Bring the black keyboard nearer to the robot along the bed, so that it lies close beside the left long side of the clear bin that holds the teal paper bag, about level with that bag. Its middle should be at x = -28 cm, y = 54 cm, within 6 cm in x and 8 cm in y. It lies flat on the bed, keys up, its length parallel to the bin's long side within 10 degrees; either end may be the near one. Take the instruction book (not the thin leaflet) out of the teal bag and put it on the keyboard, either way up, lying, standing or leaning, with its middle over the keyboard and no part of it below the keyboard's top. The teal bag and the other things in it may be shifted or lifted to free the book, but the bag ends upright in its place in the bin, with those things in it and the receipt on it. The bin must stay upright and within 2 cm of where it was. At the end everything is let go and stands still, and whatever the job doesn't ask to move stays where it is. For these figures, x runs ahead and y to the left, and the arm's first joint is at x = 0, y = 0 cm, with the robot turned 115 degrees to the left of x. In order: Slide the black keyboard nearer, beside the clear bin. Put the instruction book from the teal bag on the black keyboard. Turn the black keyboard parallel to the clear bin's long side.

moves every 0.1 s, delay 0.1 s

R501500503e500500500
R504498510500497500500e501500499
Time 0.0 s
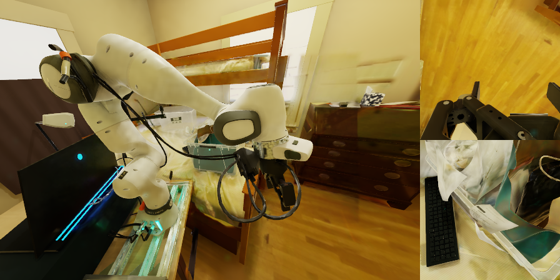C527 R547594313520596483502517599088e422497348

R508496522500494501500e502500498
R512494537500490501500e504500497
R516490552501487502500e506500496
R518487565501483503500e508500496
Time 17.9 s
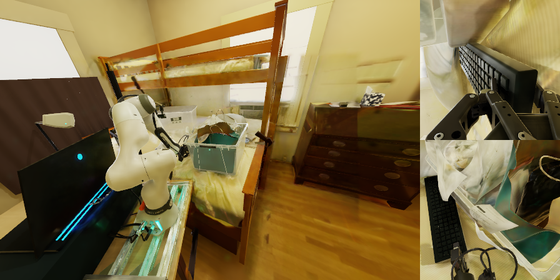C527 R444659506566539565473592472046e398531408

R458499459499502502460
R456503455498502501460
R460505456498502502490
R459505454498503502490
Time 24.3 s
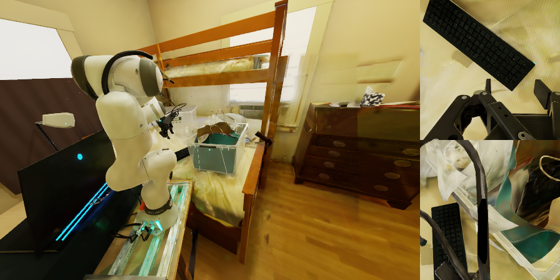C527 R414600475513595528474531409060e436498350

R512425503492477506494
R512426505494477505494
R512427506495477504493
R512427507496477503500
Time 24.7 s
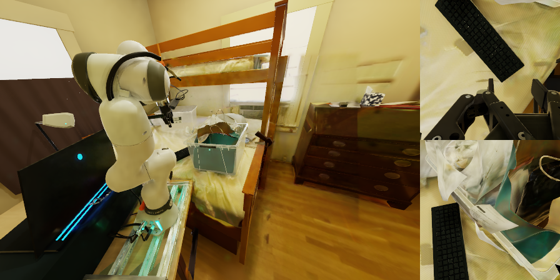C527 R421577475504597523496523403054e443499344

R505450507497484503500
R498472507498491503500
R493492507498496503500
R491501507498498503500
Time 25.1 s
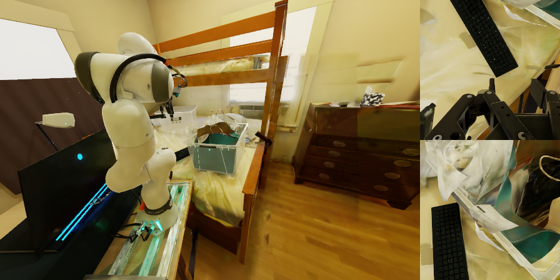C527 R425561475500598522512522403051e445499342

R491502507499500503500
R492501508499501503500
R494500507
R496500507
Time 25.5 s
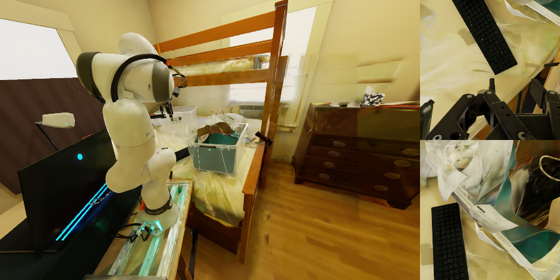C527 R424561475499598521513521403051e445499343

R498500505
R500500502
R500499501
hold
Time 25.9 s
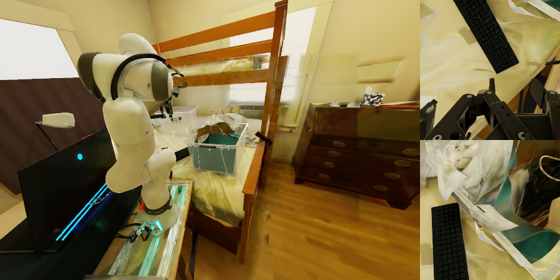C527 R423562477498598520512520403051e444499345

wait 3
R502501498e501500498
R507502498500498501500e499500496
R514505498500496501500e496499494
R524508498500495501500e493499492
R533512497501494501500e488498491
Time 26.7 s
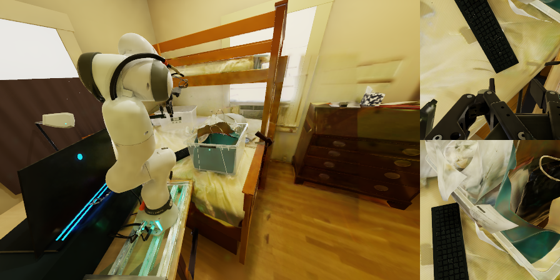C527 R425561477496598520514520403051e444499345

R539517497501492501500e484498490
R544521497502491501500e481497491
R549525496503491501500e479497493
R553527495504491501500e478497495
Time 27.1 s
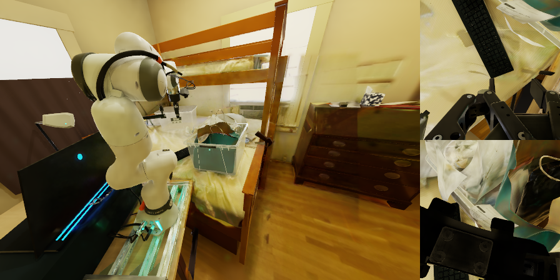C527 R437564476492598520521521405051e440498343

R556529493505491501500e478497497
R558530491505491501500e479498499
R559530489506492500500e480498502
R558530487506493500500e481498503
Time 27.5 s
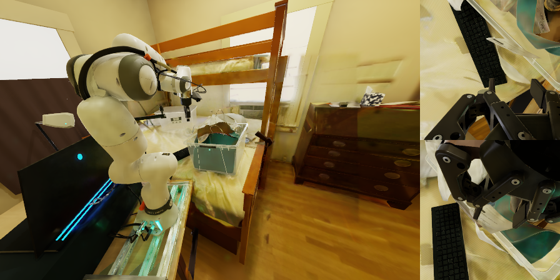C527 R455571473488597522529525408051e435498343

R556529485506494499500e483499505
R552528484506495499500e485499505
R546526483506496498500e488499505
R538523484505497498500e490499504
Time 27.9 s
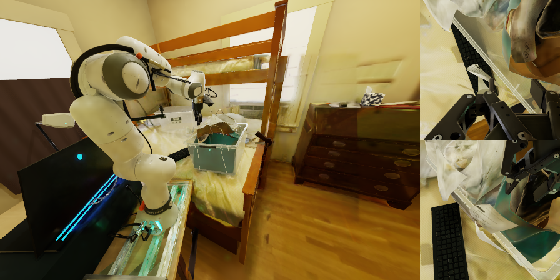C527 R473578469485595527535531411051e431497344

R529519487504497498500e491500503
R518515491503498498500e493500502
R509510495502499498500e494500500
R502508497
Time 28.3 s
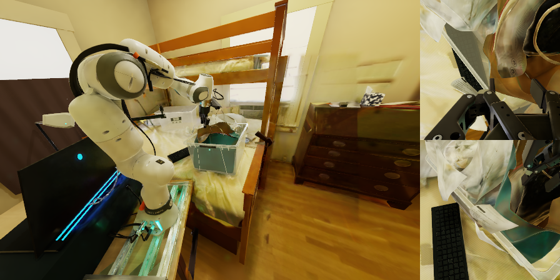C527 R483582465485594530538534414051e429497346

R499507498
R499506498
R499506497
R500506497
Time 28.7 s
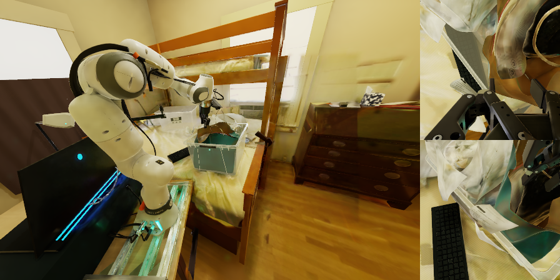C527 R483583465485594530538534414051e429497346

R500505497
R499503497
R499500498
R499499498
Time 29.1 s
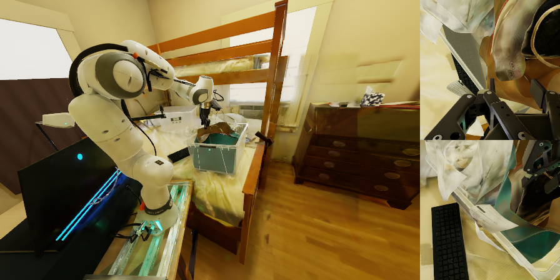C527 R483585465486594531538534414051e429497346

R499498499
R499498499
hold
hold
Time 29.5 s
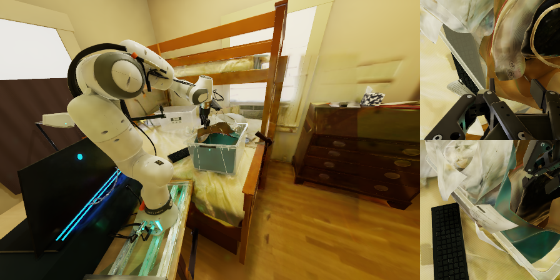C527 R483584465486594531538534414051e428497346

hold
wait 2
R497514505
R494528510501500501500
R493535512
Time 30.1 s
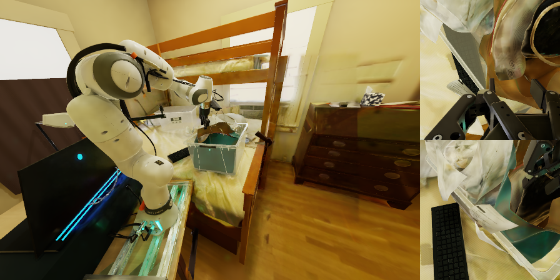C527 R482585465486594532538534414051e428497346

R493543515501500501500
R493545518
R493542518501499500500
R494538517
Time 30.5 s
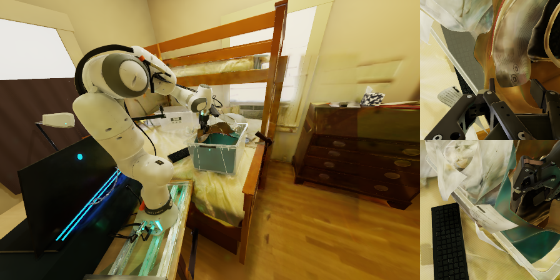C527 R480596468486593533537536415051e430497350

R495532515
R496526513501500501500
R496521512
R497516510
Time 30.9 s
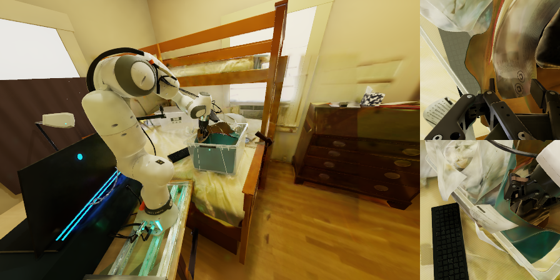C527 R478606471485593534537537415051e432498356

R498513509
R498512508
R498512508
R497513508
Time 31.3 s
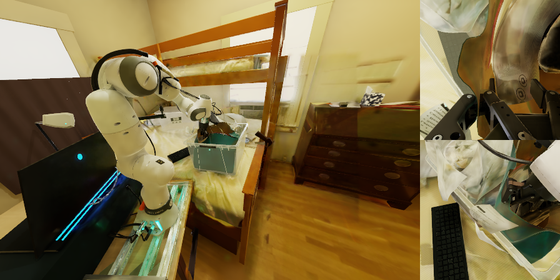C527 R478609472485593535536538415051e433498358

R497513508
R497511508
R498508507
R499507505
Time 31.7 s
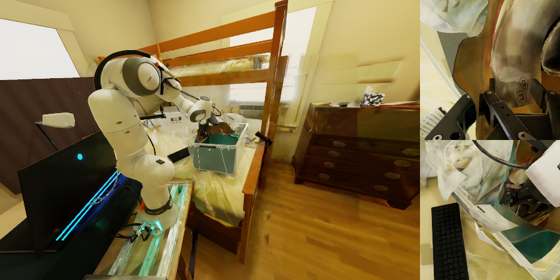C527 R478611472485592535536538415051e433498360

R499506505
R499506504
R500506504
R501505503
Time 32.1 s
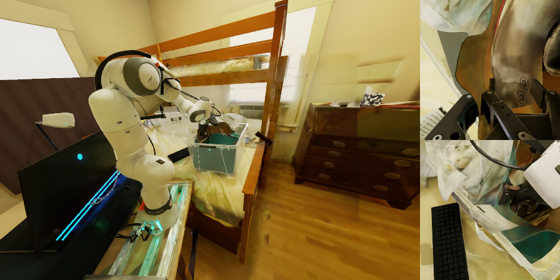C527 R477612473485592535537538415051e434498360

R502504502
R501504502
R501504501
R501504501
R500498501
R498492500
R497495501
R496497502
R496500501
R496503501
R496506501
R497507501
R497507501
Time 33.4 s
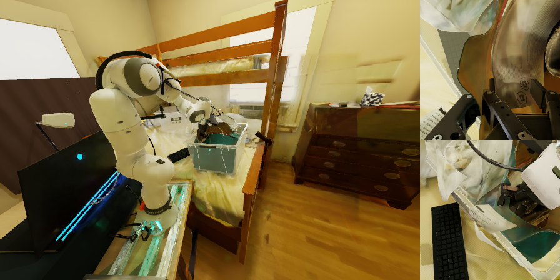C527 R477612474485592535537538415051e434498361

R497506500
R497506500
R497506499
R497506499
R497506499
R497506499
R497506499
R497498498
R497490496
R497490496
R497490496
R497490496
R497491496
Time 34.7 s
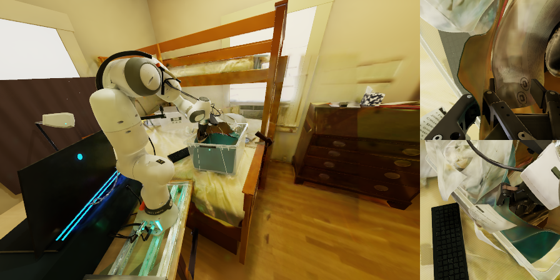C527 R477612474485592535537538416051e434498361

R498491496
R499492497
R500494498
R501497499
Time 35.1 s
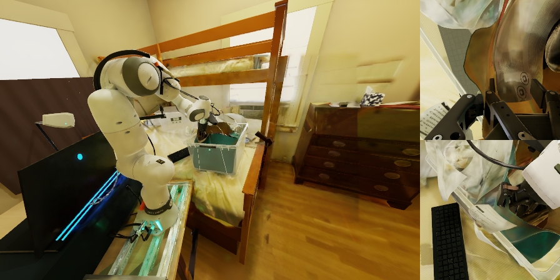C527 R476610473485593535538538415051e433498359

R501500499
R501502500
R500502500
R500502501
R500502501
R500502501
R500502501
R500502501
R500502501
R500502501
hold
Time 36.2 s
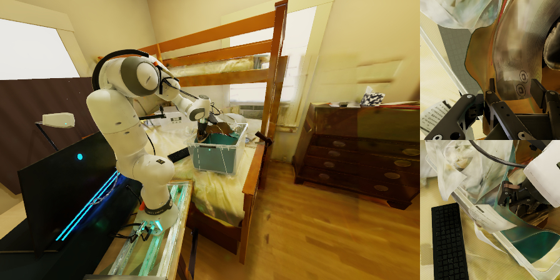C527 R476609473485593534537538415051e433498358

hold
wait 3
R499501503501500500500
R498503504502500500500
R496505506504500501500
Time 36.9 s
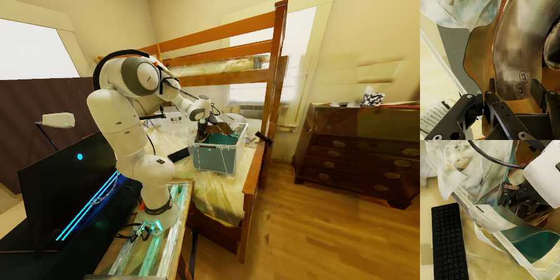C527 R476610473484593534537537415051e433498359

R496505506504500501500
R497504505504500501500
R499503503503499500500
R499502502503499500500
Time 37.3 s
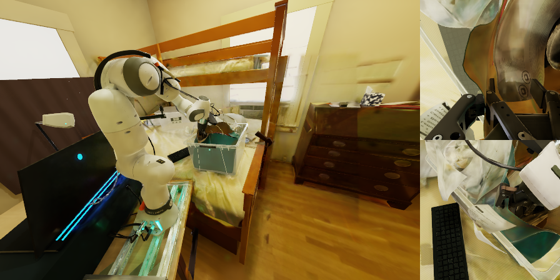C527 R475611474484592535536538415051e433498360

R499501502503499500500
R499501502503499500500
R498501501
R498501500
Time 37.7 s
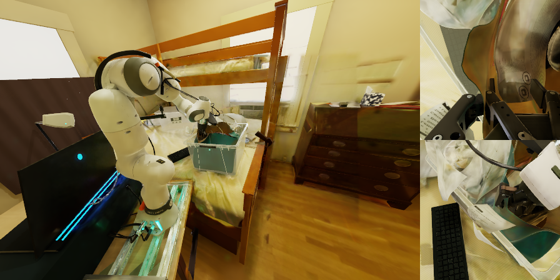C527 R475611475484592536537540416051e433498360

R498501499
R498500499
R498500499
R498499499
